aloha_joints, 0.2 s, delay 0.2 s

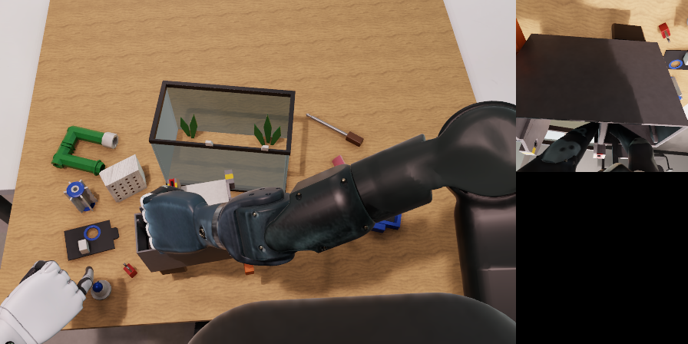R joints -110 -19 99 -16 -20 16 19, 369 139 224, 56 7 -83, -18 98 -4, 6, tips 11 101 171, 12 131 180, -3 97 122, -22 100 124, -41 101 123. L joints -6 95 -44 -46 70 18 -5, 306 315 154, 61 19 -77, 46 -88 15, 55, tips -10 87 177, -11 156 186, 4 98 123, 23 100 124, 41 103 123. Camera 109 34 886, 45 -2 -89, -5 -100 0
[-0.100, 1.664, -0.761, -0.804, 1.217, 0.320, -0.084, 0.57, -0.010, 0.087, 0.177, -0.011, 0.156, 0.186, 0.004, 0.098, 0.123, 0.023, 0.100, 0.124, 0.041, 0.103, 0.123, -1.921, -0.324, 1.722, -0.285, -0.352, 0.277, 0.339, 0.06, 0.011, 0.101, 0.171, 0.012, 0.131, 0.180, -0.003, 0.097, 0.122, -0.022, 0.100, 0.124, -0.041, 0.101, 0.123]

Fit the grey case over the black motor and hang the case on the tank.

[-0.186, 1.878, -0.566, -0.832, 0.746, 0.159, 0.000, 0.55, -0.010, 0.087, 0.177, -0.011, 0.155, 0.186, 0.004, 0.098, 0.123, 0.023, 0.100, 0.124, 0.041, 0.103, 0.123, -1.933, -0.361, 1.654, -0.287, -0.304, 0.377, 0.498, 0.00, 0.011, 0.101, 0.171, 0.012, 0.130, 0.180, -0.003, 0.097, 0.122, -0.022, 0.100, 0.124, -0.041, 0.101, 0.123]
